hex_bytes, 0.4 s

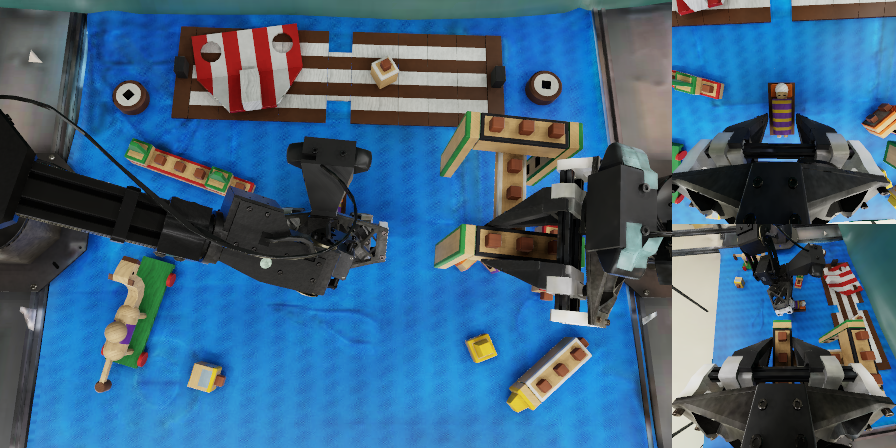R 171 474 78, -73 67 11, 13 -1 99, 31. L -8 628 127, 5 93 37, 100 -2 -9, 43. Camera 678, 0 98 20, 100 0 0

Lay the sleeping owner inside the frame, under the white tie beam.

800800800800800800FFF7D081088A800805830FFF
